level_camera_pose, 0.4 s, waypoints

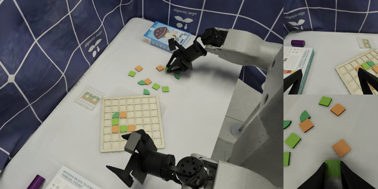R 117 736 648, -71 71 -5, 2 9 100, 24. L -65 604 228, -85 36 39, 41 -1 91, 89. Camera 757, 0 82 57, 100 0 0
R529684412429571495502509600024 L484651307415536539541499591089

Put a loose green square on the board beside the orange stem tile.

R522678401434570473471509595018 L491648294415536539542499591089
